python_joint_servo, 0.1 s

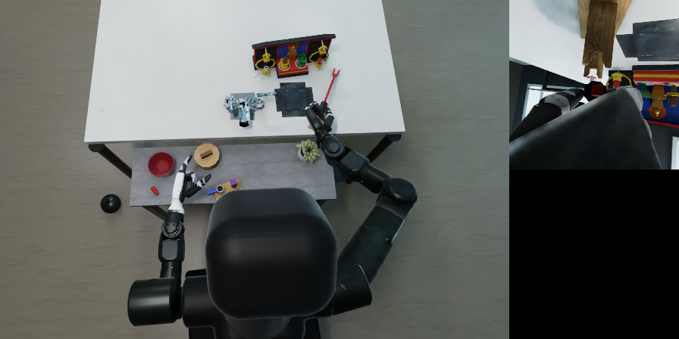R joints -53 -47 69 12 -115 -5 21, 594 -290 90, 79 -37 -49, 37 92 -11, 20, tips -31 64 206, -24 102 200, -28 70 135, -50 80 129, -71 91 124. L joints 2 7 -2 0 -6 -5 -7, 413 146 74, 68 -68 28, 73 62 -30, 96, tips 2 16 209, -1 134 206, 19 64 148, 41 72 143, 64 83 142. Camera 33 -11 1188, 30 -2 -95, -6 -100 0
right.servo_j([-0.923, -0.826, 1.207, 0.215, -2.004, -0.088, 0.361])
right.gripper.move(0.020)
right.move_thumb(-0.031, 0.064, 0.206)
right.move_index(-0.024, 0.102, 0.200)
right.move_middle(-0.028, 0.070, 0.135)
right.move_ring(-0.050, 0.080, 0.129)
right.move_little(-0.071, 0.091, 0.124)
left.servo_j([0.031, 0.129, -0.033, 0.004, -0.109, -0.087, -0.116])
left.gripper.move(0.096)
left.move_thumb(0.002, 0.016, 0.209)
left.move_index(-0.001, 0.134, 0.206)
left.move_middle(0.019, 0.064, 0.148)
left.move_ring(0.041, 0.072, 0.143)
left.move_little(0.064, 0.083, 0.142)

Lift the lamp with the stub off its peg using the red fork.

right.servo_j([-0.925, -0.830, 1.206, 0.211, -1.998, -0.099, 0.373])
right.gripper.move(0.000)
left.servo_j([0.032, 0.125, -0.036, 0.003, -0.104, -0.089, -0.113])
